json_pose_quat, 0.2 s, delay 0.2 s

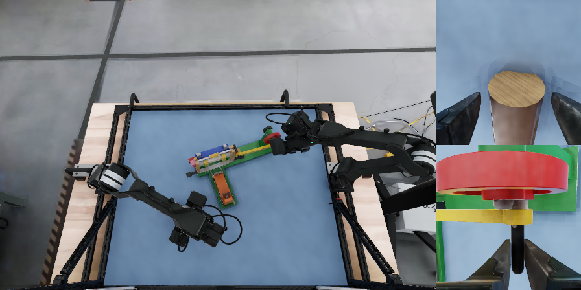R 112 -215 82, 8 54 -84, 28 -81 -51, 10. L -130 135 33, 28 16 -95, -88 42 -19, 57. Camera -301 10 1031, 42 1 -91, 0 -100 -1
{"right": {"position": [0.112, -0.215, 0.082], "rotation": [0.276, -0.949, -0.128, -0.077], "gripper": 0.010}, "left": {"position": [-0.130, 0.135, 0.033], "rotation": [0.163, -0.536, 0.828, -0.011], "gripper": 0.057}}

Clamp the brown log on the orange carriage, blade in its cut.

{"right": {"rotation": [0.277, -0.949, -0.128, -0.077], "gripper": 0.003}, "left": {"position": [-0.128, 0.136, 0.028], "rotation": [0.163, -0.536, 0.828, -0.013], "gripper": 0.058}}
